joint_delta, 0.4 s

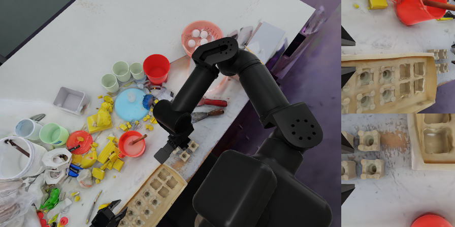R joints -85 -32 105 -123 -100 74 -27, 254 -88 96, 0 3 -100, 100 -7 0, 46. L joints 26 62 6 -116 8 5 -70, 275 268 111, -5 -64 -76, -100 7 0, 32. Camera 185 52 1071, 18 -23 -96, -78 -62 0

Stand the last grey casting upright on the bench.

R410420512419487507549499 L569510635467539515445501
